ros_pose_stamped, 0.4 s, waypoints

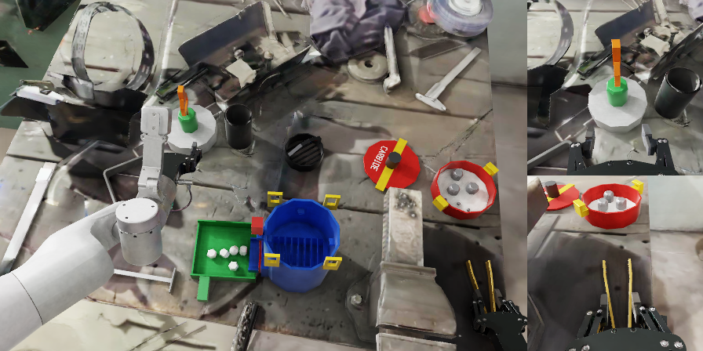R 431 -282 16, 89 16 -42, 17 -99 0, 28. L 600 325 104, 86 9 -50, 10 -99 0, 58. Camera 169 87 879, 46 7 -89, 16 -99 0
right_pose: {position: {x: 0.4310, y: -0.2824, z: 0.0165}, orientation: {x: -0.840, y: -0.072, z: -0.535, w: 0.046}}
right_gripper: {position: 0.0283}
left_pose: {position: {x: 0.6002, y: 0.3250, z: 0.1035}, orientation: {x: -0.866, y: -0.045, z: -0.497, w: 0.027}}
left_gripper: {position: 0.0577}

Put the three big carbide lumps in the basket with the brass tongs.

right_pose: {position: {x: 0.4660, y: -0.2782, z: 0.0906}, orientation: {x: -0.856, y: -0.072, z: -0.511, w: 0.046}}
right_gripper: {position: 0.0235}
left_pose: {position: {x: 0.6002, y: 0.3250, z: 0.1035}, orientation: {x: -0.866, y: -0.044, z: -0.497, w: 0.027}}
left_gripper: {position: 0.0578}
